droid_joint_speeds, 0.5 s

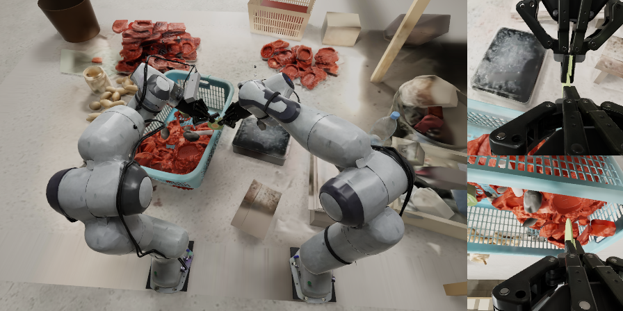R joints 27 -3 4 -121 53 133 -90, 475 110 357, 4 70 -71, -100 5 0, 3. L joints -13 -13 15 -128 -44 108 -74, 476 150 369, 1 -71 -70, -100 0 -1, 1. Camera -199 13 1167, 53 4 -85, 6 -100 -1

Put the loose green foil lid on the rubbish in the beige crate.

[-0.01, 0.00, 0.01, 0.00, 0.00, -0.01, 0.00, 1.00, 0.00, 0.00, -0.01, 0.00, 0.00, -0.01, 0.00, 1.00]
